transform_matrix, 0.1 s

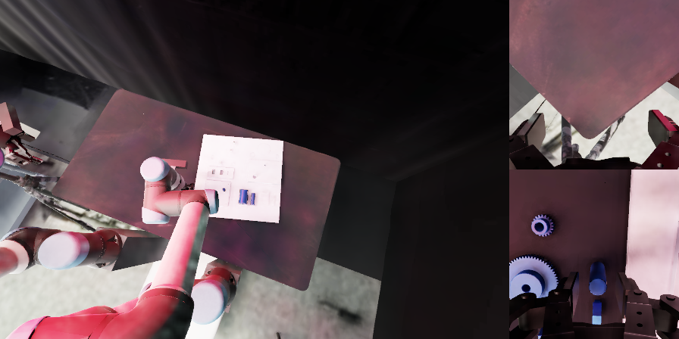R 321 12 59, 0 1 -100, 21 -98 -1, 32. L 271 440 298, 0 0 -100, -67 -75 0, 85. Camera 216 -334 976, 29 9 -95, 30 -96 0
right matrix: 0.977 0.213 0.000 0.321 0.213 -0.977 0.005 0.012 0.001 -0.005 -1.000 0.059; gripper: 0.032
left matrix: 0.746 -0.666 0.001 0.271 -0.666 -0.746 0.003 0.440 -0.001 -0.003 -1.000 0.298; gripper: 0.085

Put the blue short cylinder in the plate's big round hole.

right matrix: 0.977 0.214 -0.005 0.320 0.214 -0.977 0.004 0.011 -0.005 -0.005 -1.000 0.049
left matrix: 0.746 -0.666 0.001 0.271 -0.666 -0.746 0.003 0.440 -0.002 -0.003 -1.000 0.298
